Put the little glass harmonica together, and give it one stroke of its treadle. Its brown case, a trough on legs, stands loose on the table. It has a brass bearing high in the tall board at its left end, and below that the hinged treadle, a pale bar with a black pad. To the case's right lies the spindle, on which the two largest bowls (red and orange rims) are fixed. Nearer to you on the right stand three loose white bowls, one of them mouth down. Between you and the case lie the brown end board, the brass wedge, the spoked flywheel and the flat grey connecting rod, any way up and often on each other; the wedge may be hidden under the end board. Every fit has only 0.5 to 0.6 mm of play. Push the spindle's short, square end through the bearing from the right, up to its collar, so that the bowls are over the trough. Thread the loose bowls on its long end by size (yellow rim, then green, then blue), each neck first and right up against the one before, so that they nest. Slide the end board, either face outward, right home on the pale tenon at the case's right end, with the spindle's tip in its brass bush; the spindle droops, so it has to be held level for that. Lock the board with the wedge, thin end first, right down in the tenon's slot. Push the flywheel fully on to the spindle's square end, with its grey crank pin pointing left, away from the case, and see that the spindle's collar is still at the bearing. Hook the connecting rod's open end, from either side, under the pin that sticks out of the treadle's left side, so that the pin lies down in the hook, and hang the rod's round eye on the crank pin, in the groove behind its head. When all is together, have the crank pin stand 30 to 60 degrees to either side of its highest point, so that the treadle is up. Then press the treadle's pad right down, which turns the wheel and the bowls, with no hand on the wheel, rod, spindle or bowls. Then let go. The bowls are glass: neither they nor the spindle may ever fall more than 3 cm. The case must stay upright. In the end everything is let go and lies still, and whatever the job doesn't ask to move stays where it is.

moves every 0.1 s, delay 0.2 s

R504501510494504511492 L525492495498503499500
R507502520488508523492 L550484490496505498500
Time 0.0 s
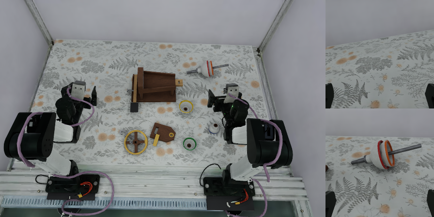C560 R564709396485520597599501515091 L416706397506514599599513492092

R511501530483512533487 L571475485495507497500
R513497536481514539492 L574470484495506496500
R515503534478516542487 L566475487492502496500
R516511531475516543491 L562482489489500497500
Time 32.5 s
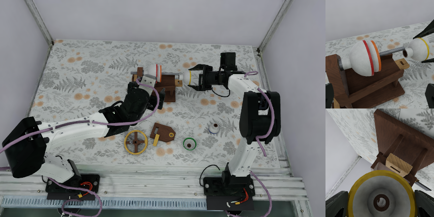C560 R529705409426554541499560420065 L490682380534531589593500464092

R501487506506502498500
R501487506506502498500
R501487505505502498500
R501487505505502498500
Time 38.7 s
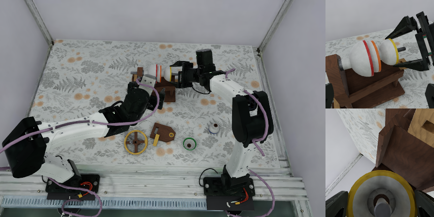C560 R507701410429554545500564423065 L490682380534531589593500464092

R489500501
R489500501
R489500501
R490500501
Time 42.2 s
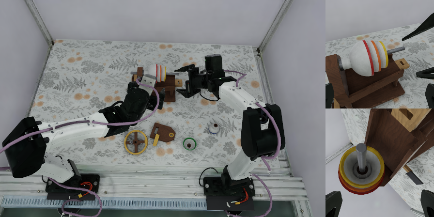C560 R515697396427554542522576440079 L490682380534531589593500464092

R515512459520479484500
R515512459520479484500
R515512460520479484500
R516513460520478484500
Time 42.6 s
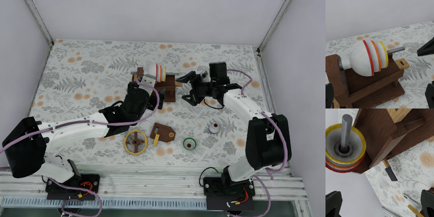C560 R519699386427556539542582461079 L490682380534531589593500464092

R516514460520478484500
R516515459519478485500
R515516458519478485500
R514516458519478485500
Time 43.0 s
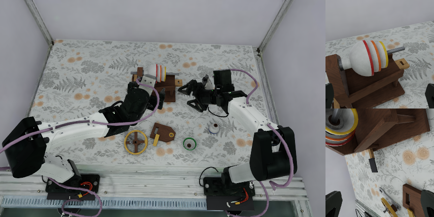C560 R522701377428559537558580486079 L490682380534531589593500464092

R514516458519478484500
R514516458519478484500
R515517459518479484500
R516518459518479484500
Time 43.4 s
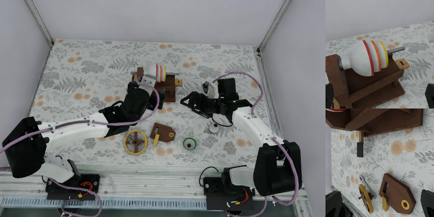C560 R526702368429560536568572514079 L490682380534531589593500464092

R516520459517480483500
R516521459517480483500
R516522459517480482500
R518523460517480482500
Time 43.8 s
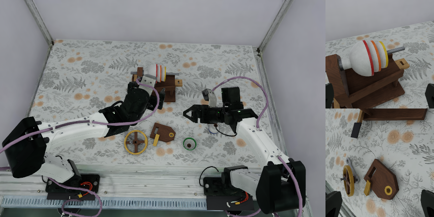C560 R529703358429562535571558540079 L490682380534531589593500464092

R518523460517480481500
R518524460517480481500
R518524459516480481500
R515523468510486485500
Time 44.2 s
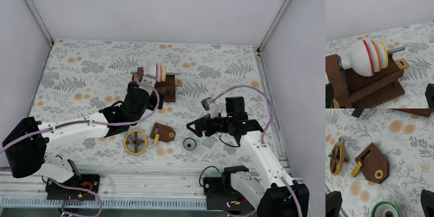C560 R532705350432564536568538563079 L490682380534531589593500464092

R514523470508487486500
R512524472506488487500
R512524472506488487500
R511522476503491489500
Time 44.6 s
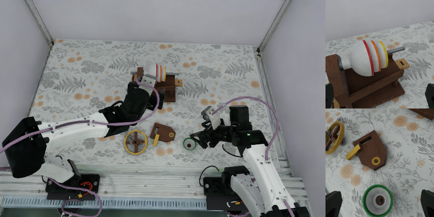C560 R535706343434565537562520576079 L490682380534531589593500464092

R510520478502492490500
R509520480501493491500
R509521480500494491500
R509521480500494492500
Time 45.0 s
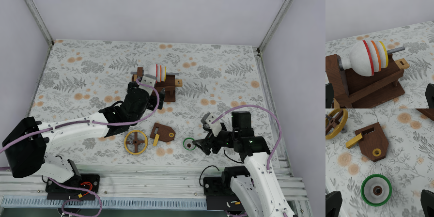C560 R536707339435566538556508582079 L490682380534531589593500464092

R509519481500494492500
R509520481500494492500
R507519482499495493500
R506518484498497494500
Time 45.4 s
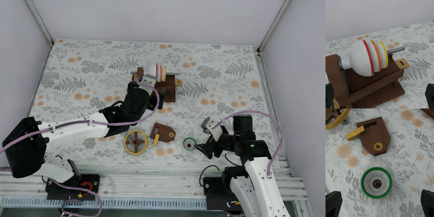C560 R538708337436567539552500585079 L490682380534531589593500464092

R505518487496498495500
R505517489495499496500
R504517490494499497500
R504517490494500497500
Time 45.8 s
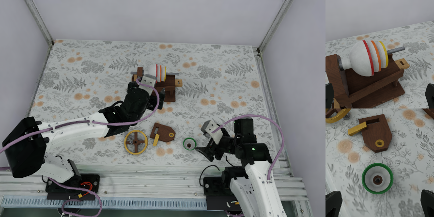C560 R538708335437567539550497587079 L490682380534531589593500464092

R504514492495500497500
R503509495497500498500
R501504498
hold
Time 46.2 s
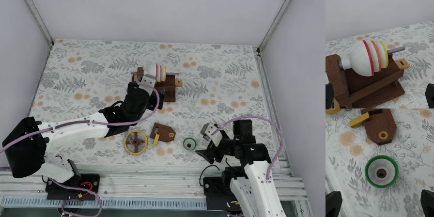C560 R539712333438570536549499587079 L490682380534531589593500464092

hold
hold
hold
hold
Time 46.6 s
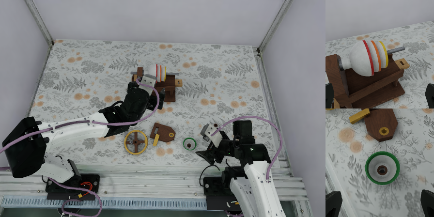C560 R539713333439570536550499587079 L490682380534531589593500464092

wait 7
R493508505
R487518508
R482525511
R483523515
R487515519502505501500
R489511520503505501500
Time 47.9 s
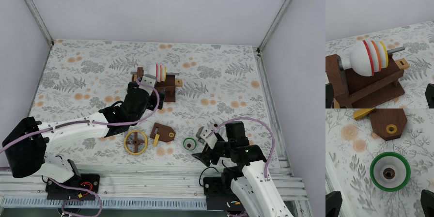C560 R535720333438571532546501589079 L490682380534531589593500464092

R491507518503504501500
R491506516503503501500
R493503512503502501500
R494503510503502501500
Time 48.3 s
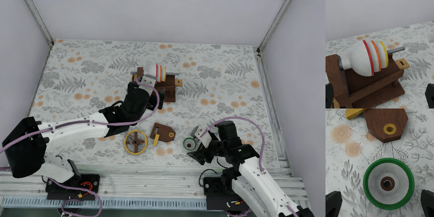C560 R532725336438571533549502587079 L490682380534531589593500464092

R494502509503502501500
R494503508
R494504507
R494504507
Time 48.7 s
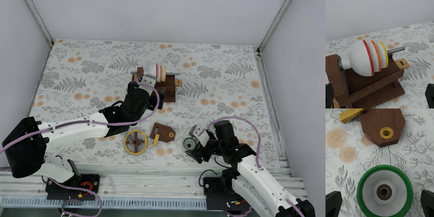C560 R530726338438571535549501587079 L490682380534531589593500464092

R495502507
R496500506
R498499505
R499499503
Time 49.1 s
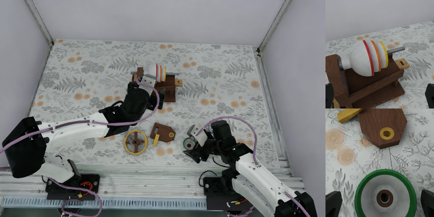C560 R529727339438571535550501587079 L490682380534531589593500464092

R499499502
hold
hold
hold
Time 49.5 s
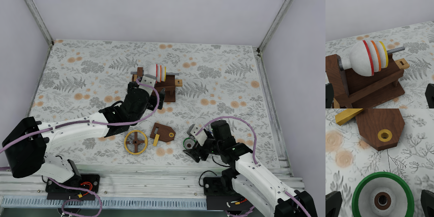C560 R529727339438570536550500586079 L490682380534531589593500464092

hold
hold
hold
hold
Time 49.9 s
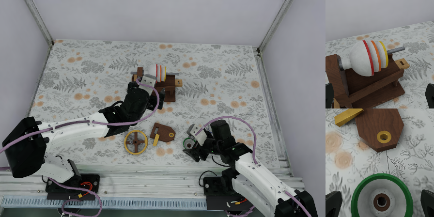C560 R529727340438570536550500586079 L490682380534531589593500464092

R500500500500499500471
R500500500500499500471
R500500500500499500480
R500500500500500500494
R500500499500500500494
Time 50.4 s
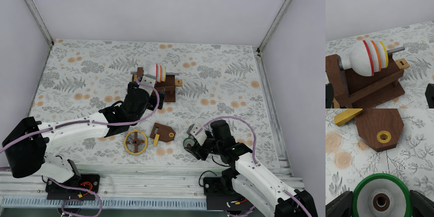C560 R529727340439570536550500586056 L490682380534531589593500464092

R500500500500500500494
R500494500500500500504
R500489500
R500478500
R500470499
R499460504498502502500
R498457506496504503500
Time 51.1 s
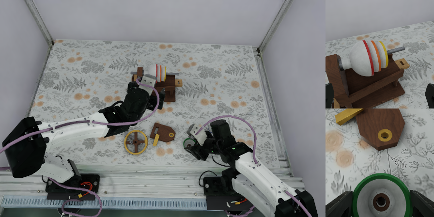C560 R529725339439571535550501586056 L490682380534531589593500464092

R497463511489510507500
R496467515484516511500
R495474521478521514500
R494474525476524517500
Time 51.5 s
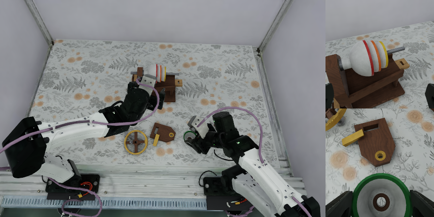C560 R528713343438569537555505583056 L490682380534531589593500464092

R492471530476525519500
R492470532476526521500
R492469535477527522500
R492469538478527522500
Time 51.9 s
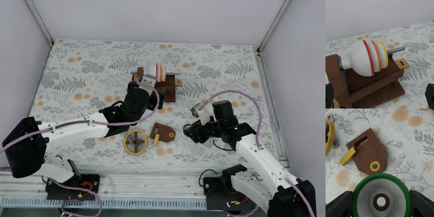C560 R527710351439571534571531563056 L490682380534531589593500464092

R493471540478526522500
R494472542479526522500
R496473543479526523500
R497474544479526523500
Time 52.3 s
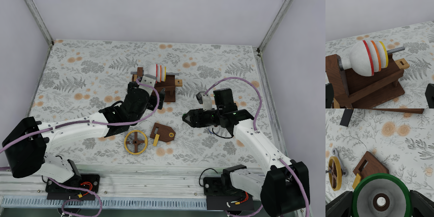C560 R526705361437569535577555533056 L490682380534531589593500464092

R499476545478526523500
R500477546478525523500
R501479546478525523500
R503480546478524523500
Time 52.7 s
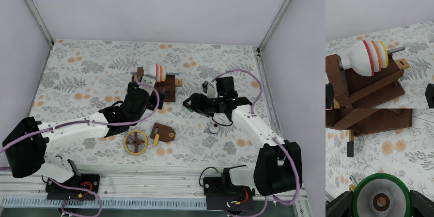C560 R527703373434566537570571498056 L490682380534531589593500464092

R505482546478524523500
R507484547478524523500
R508486546478524523500
R509488546478523524500
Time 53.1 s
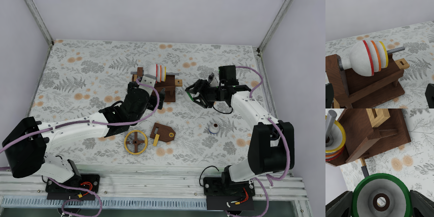C560 R529702387432563539552578465056 L490682380534531589593500464092

R511490546478523524500
R514491546478523524500
R511491542479521523500
R508491539481519522500
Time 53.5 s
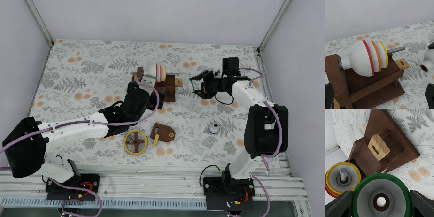C560 R533703400431559541526574437056 L490682380534531589593500464092

R492490527487513517500
R480489518492508512500
R480487509497504508500
R484486507500502505500
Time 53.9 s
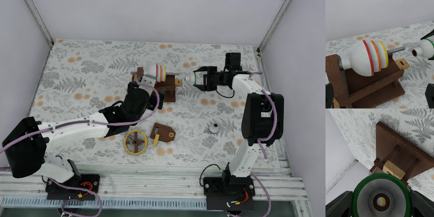C560 R535705409430556543503563423056 L490682380534531589593500464092

R491488506501501503500
R497489506501501502500
R498490505
R498490505
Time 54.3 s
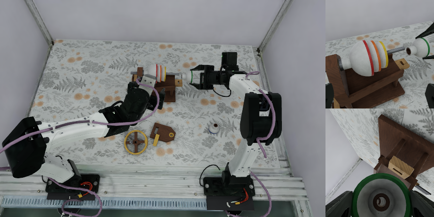C560 R531704409428555543500562422056 L490682380534531589593500464092

R498491505
R498494503
R498497501
hold
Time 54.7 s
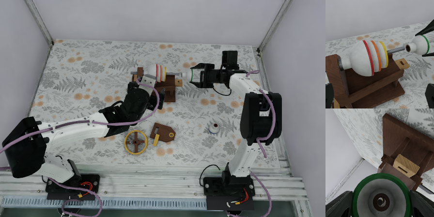C560 R531702411428554544499563423056 L490682380534531589593500464092

hold
hold
hold
hold
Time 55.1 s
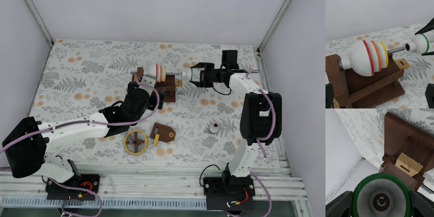C560 R531702411428554544499563423056 L490682380534531589593500464092

R497499499
R494499498501500499500
R494498498
R495499499
R499499500
R500499500
R500500500
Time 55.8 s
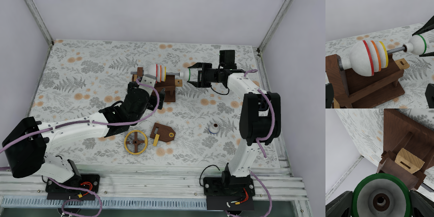C560 R528702410427553543500563423056 L490682380534531589593500464092

hold
hold
R503500500
R503500500
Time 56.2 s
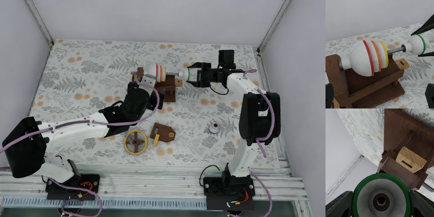C560 R527701410427553543500564423056 L490682380534531589593500464092

R503500499
R502500499
R501500498
R501499498
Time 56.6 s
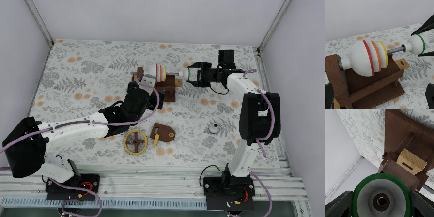C560 R528702411428554544500564423056 L490682380534531589593500464092

R500499497
R500498498
R500498498
R500498499
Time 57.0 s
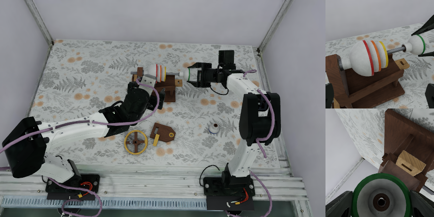C560 R528702410429554545500564423056 L490682380534531589593500464092

hold
hold
hold
hold
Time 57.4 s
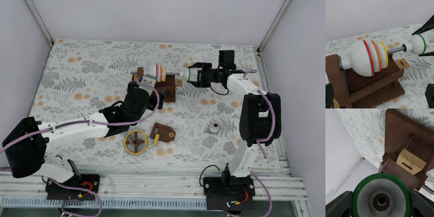C560 R528701410429554545500564423056 L490682380534531589593500464092

R498500499
R497500498
R496499498
R496499497
R497499498
R498500499
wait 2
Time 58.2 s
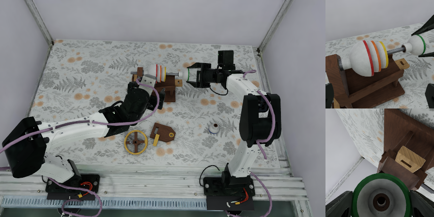C560 R527701410429554545500564423056 L490682380534531589593500464092

hold
R496499500
R493499501
R491499501
R490499501
R490499502
R491499502
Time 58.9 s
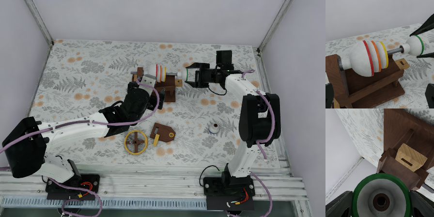C560 R525701409429554545500564423056 L490682380534531589593500464092

R491499502
R491499502
R491499502
R490499502
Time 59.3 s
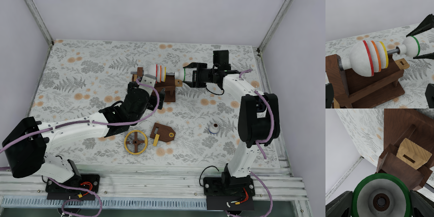C560 R522701409429554545500564423056 L490682380534531589593500464092

R490499502
R490499502
R490499502
R489500502
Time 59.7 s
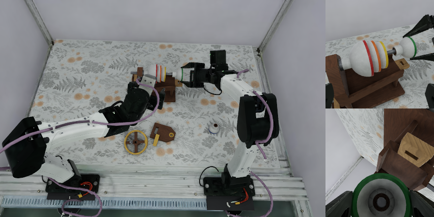C560 R520701409429555545500564423056 L490682380534531589593500464092

R488500502
R489500502
R489500502
R489500502
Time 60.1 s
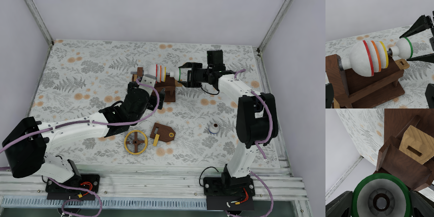C560 R517701409429555545500564423056 L490682380534531589593500464092

R487500502
R487500502
R487500502
R487500502
